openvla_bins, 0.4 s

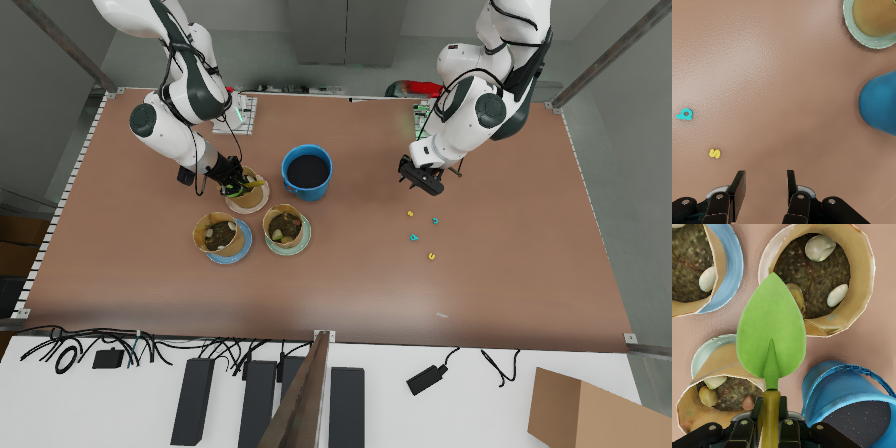R -314 -133 844, 24 24 94, 11 -97 22, 17. L 237 -139 824, -22 26 94, -83 -56 -4, 39. Camera 1047, 1 -31 -95

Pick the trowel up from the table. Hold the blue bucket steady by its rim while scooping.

109 131 130 128 124 140 0 128 128 128 128 128 128 110
